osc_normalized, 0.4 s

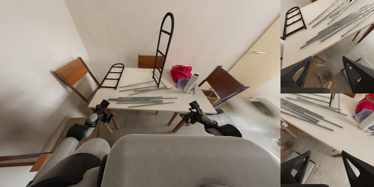R 382 -286 79, 73 28 -62, 45 -89 13, 89. L 381 289 78, 75 -28 -60, -47 -86 -18, 89. Base. Camera 68 61 599, 69 0 -72, 2 -100 2

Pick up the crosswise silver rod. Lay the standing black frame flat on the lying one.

[0.063, 0.065, 0.129, -0.130, -0.379, 0.268, -0.98, 0.052, -0.058, 0.099, 0.104, -0.371, -0.264, -0.98, 0.000, 0.000, 0.000]
